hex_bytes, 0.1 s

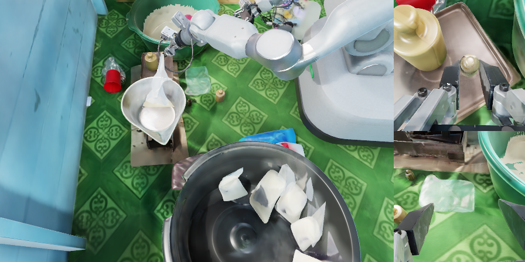R 148 788 933, -74 64 -20, -27 0 96, 72. L -143 827 831, -58 76 28, 42 -1 91, 19. Camera 1015, 1 88 47, 100 -1 0

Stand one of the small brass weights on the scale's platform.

8008008008008008004967F07F8823805801809ECC
